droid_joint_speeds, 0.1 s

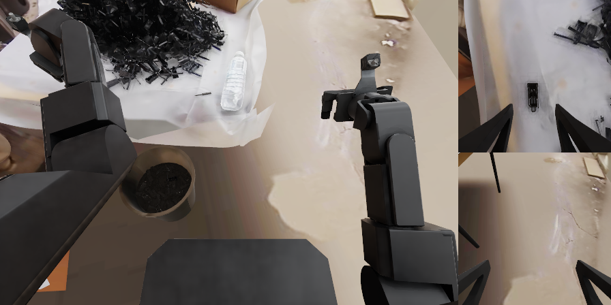R joints -9 11 -2 -105 -4 1 56, 602 -272 625, 84 -8 -54, -1 -99 13, 99. L joints 48 -8 17 54 -21 46 -71, 683 475 639, 24 54 -81, 92 -39 0, 48. Torso joints 201. Base. Camera 219 26 1017, 49 0 -87, 0 -100 0

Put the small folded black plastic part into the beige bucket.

[0.00, 0.00, 0.00, 0.00, 0.00, 0.00, 0.00, 0.01, 0.10, 0.00, 0.05, -0.19, 0.03, 0.01, -0.06, 0.56, 0.000, 0.000, 0.000, 0.00]
